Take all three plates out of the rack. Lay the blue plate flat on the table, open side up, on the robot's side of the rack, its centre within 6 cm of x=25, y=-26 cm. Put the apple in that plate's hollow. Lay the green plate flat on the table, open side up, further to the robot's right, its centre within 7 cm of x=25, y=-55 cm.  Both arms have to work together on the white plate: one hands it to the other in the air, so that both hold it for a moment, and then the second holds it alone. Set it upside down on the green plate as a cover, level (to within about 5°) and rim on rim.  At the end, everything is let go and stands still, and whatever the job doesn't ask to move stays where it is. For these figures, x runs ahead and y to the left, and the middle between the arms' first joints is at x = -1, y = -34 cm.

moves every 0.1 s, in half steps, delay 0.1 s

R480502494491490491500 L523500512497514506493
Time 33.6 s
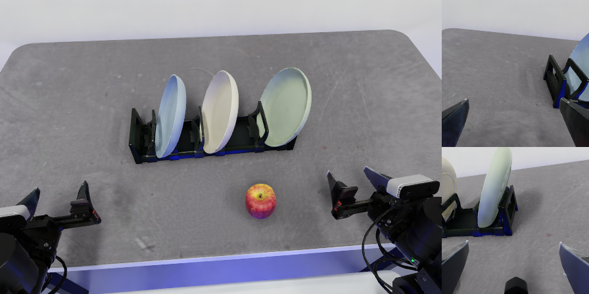C554 R563619329469524592594522526087 L428617319491521597599490511086

R461504486484480482500 L546500524497528510493
R451500483482474476500 L561494532497536514489
R453502484480476474500 L563486532499538514492
R453504486480476474500 L561480534501538514490
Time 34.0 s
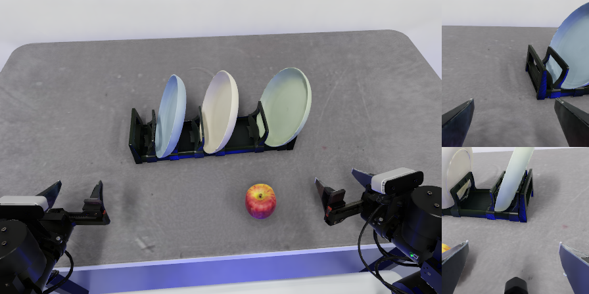C554 R555620326460541582591514538087 L438621323509529595600497491073

R453504486480476476500 L561466538507538513493
R453504484480476476500 L563456540509538513489
R453504484482474476500 L562456542509538513492
R455504484482474476500 L562462542507540513489
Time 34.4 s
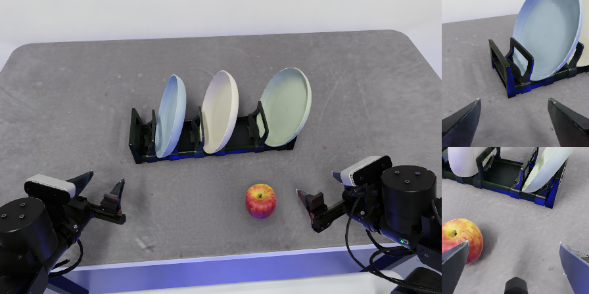C554 R545621323455558568585506552087 L449621328529534590595504468060

R453504484480474476500 L564464542505540513493
R457502484482476478500 L561466540505536511490
R465502487484480480500 L551470535505530511492
R471502487487484485500 L541474530505526509500
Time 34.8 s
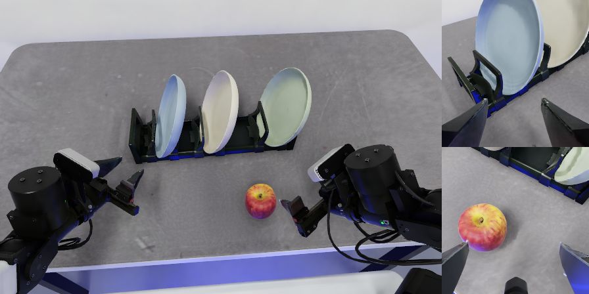C554 R537623320455573552576501564087 L459619334546538580584510447047

R483500492493490491500 L526476523506516505500
R487502493493492493500 L522478520504514502493
R485500493493492493500 L522478520504512502493
R483500492493492493500 L522478520504514502500
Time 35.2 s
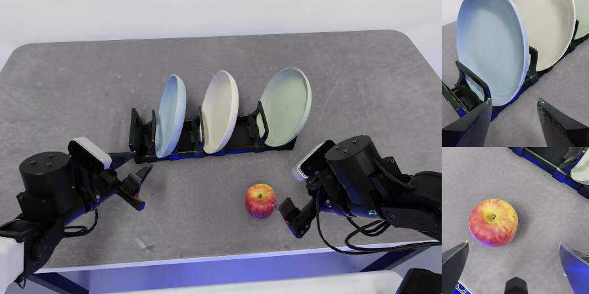C554 R534623319457578546573500568087 L463619335551539576579512440042

R485500493495492493500 L520480520504512502500
R486500495494492495500 L520478520504512502500
R486498495494492495500 L518478520504510502500
R487498493494492495500 L518480518504510502500
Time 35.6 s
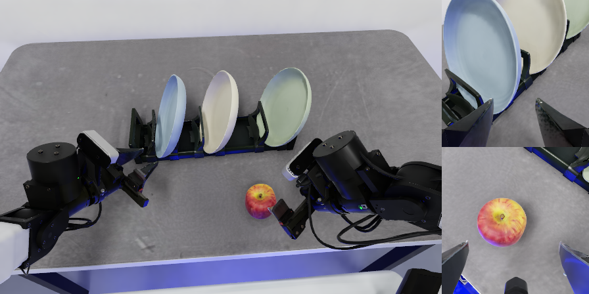C554 R532623318458581541570500571087 L466619337555541572575513435040

R489498493496494496500 L514480517504508502500
R494500495 L509480515504506500500
L507480513
L507480513
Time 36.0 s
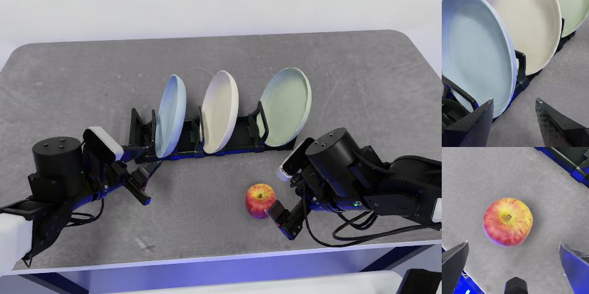C554 R530623317459583538568500574087 L468619337557543570572514432040

L505480513
L505480513
L503486508
L501492506
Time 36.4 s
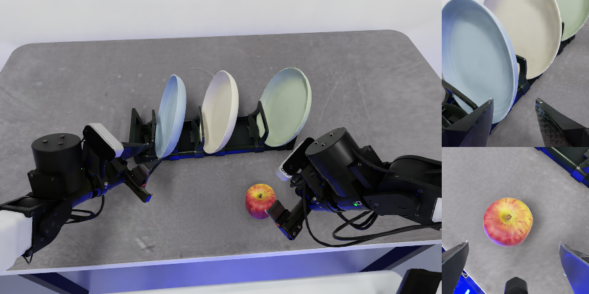C554 R530623317459583538568500574087 L468617338558541570572514432040

L502496504
hold
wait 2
R485524509
R470550517500498500500
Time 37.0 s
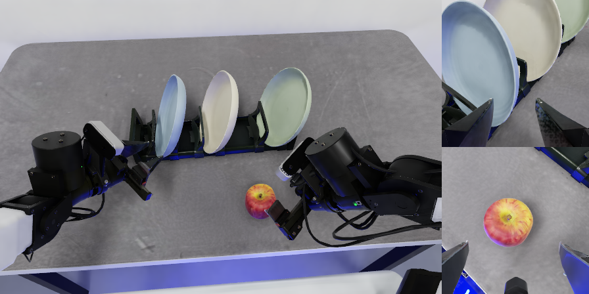C554 R529625318459583538567500574087 L468617339558541570572515432040

R470550517
R470544519502498504500 L518508520500498500490
R468546521 L538518540502498502490
R472542518502498502500 L536518544502494502494
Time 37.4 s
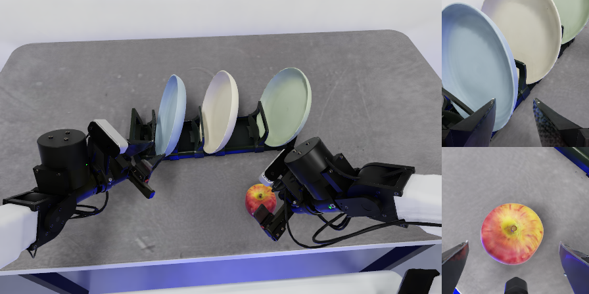C554 R525634320459584537567500575087 L471618341559541570571515431033

R476534518 L528512541502494500500
R476532518 L524514540
R485522511502498502471 L514510525500496500470
R493506505502498502471 L503504510500496500470
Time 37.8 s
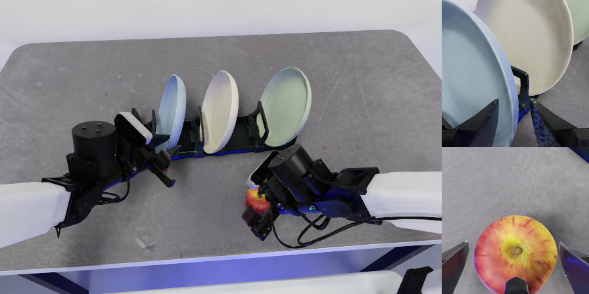C554 R520642323459583537566499575074 L478622349558542570571516432015

R498500500500500502484 L498500502500496500484
R500502500500500502491 L498500502500498500494
R500502500500500502492 L498500502500498500494
R500502500500500502492 L498502502500498500494
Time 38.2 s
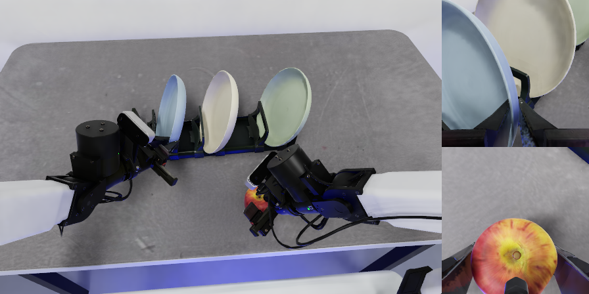C554 R520642324458583537565500576066 L478621349557542571572516432007

R503478486 L507466495
R505454472 L517430490
R512446477500504498490 L526410484
R521452490498508498490 L524418480500502502494
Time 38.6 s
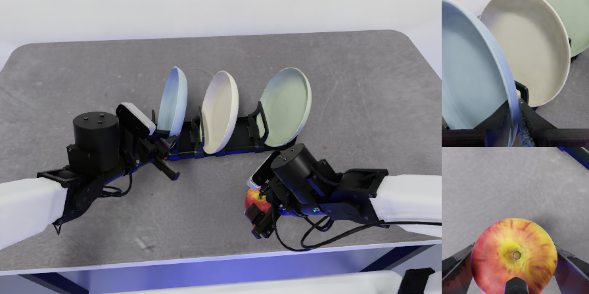C554 R520634320456582537565500576066 L481610348558540572572517433007

R535464511498512496490 L511450469497502512494
R544468528498514498490 L502466460498504518494
R548472541500516498490 L491492447501510528494
R546472544500514500490 L486506438505514537494
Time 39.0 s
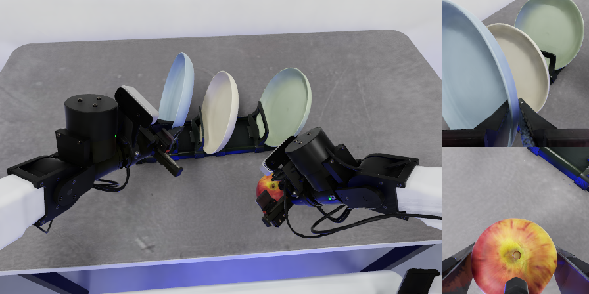C554 R526628324461583540571500570066 L482602341556544570569521431007

R528482527500508500490 L482518434506516541494
R509492507 L480526432504518541494
L478528430504518543494
L478526430506516543494
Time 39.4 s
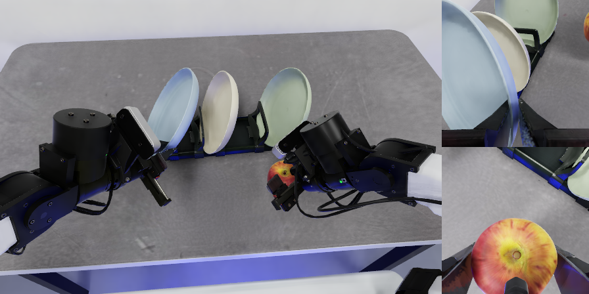C554 R531626328463583542575500567066 L480604327551555566552540425007

L476524432506516543494
L476524433504516541494
L476526433504516541494
L476528433504516541494
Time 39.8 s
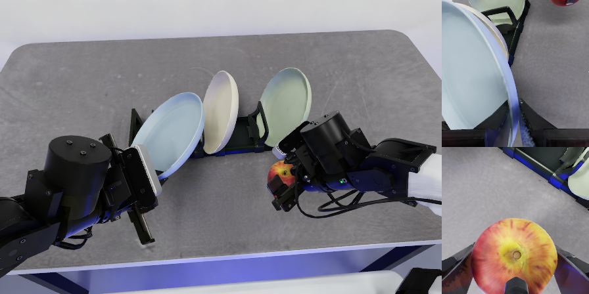C554 R531626328463583542574500567066 L476606314544564563532554422007

L475538441506514543494
L477546450506514543494
L479562466506514541494
L484572478507512537494
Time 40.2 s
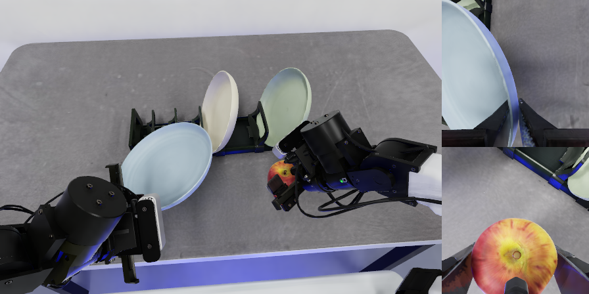C554 R531626328463583542574500567066 L474615304534572560507562422007

L489554491506508525494
L492548495506508523494
L496558498508510525494
L494556495506510523494
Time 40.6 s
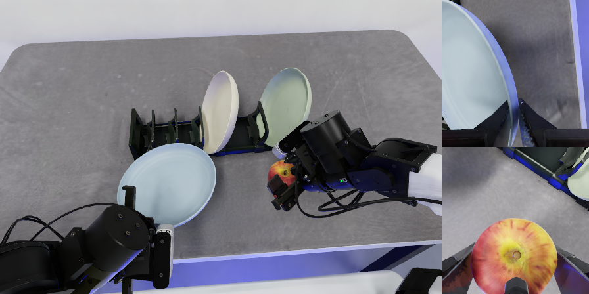C554 R531626328463583542574500567065 L472625302525576560493563423007

L496548498506508517494
L498542500507506513494
L496544500505504513494
L498528502505504509494
